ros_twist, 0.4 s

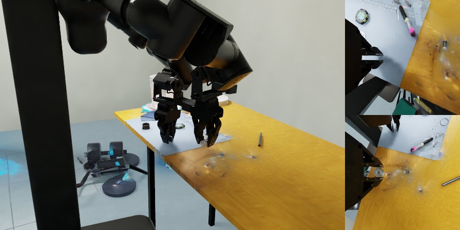R 305 -269 82, 0 0 -100, 43 -90 0, 31. L 249 -70 16, 0 0 -100, -87 -50 0, 14. Camera -104 -1106 490, 32 89 -33, 94 -34 0

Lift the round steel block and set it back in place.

right_twist: {linear: {x: 0.000, y: 0.000, z: 0.000}, angular: {x: 0.00, y: 0.00, z: 0.00}}
right_gripper: {position: 0.020}
left_twist: {linear: {x: -0.001, y: 0.000, z: 0.004}, angular: {x: 0.00, y: 0.00, z: -0.02}}
left_gripper: {position: 0.000}
